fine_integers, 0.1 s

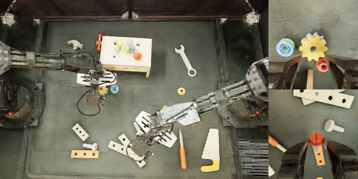R -133 -83 79, -12 10 -99, 63 77 0, 32. L 83 124 39, 1 -1 -100, 3 100 -1, 44. Camera -221 -16 932, 30 0 -95, 0 -100 0
-13314,-8256,7861,-10031,-28174,-860,3218,8302,12444,3851,537,31326,-101,4409

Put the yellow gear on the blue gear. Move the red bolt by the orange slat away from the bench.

-13314,-8256,7861,-10008,-28175,-867,0,8315,12530,3829,546,31335,-11,262
